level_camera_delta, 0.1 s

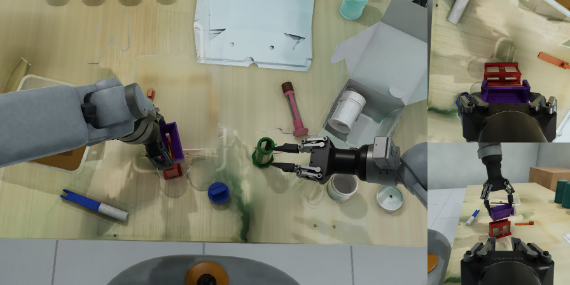R 122 1090 338, -91 38 19, 20 0 98, 29. L -96 1140 382, 25 96 12, -23 -6 97, 84. Camera 1251, 0 95 32, 100 0 0

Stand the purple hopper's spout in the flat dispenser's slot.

R500500500500500500501 L494506499500502502459
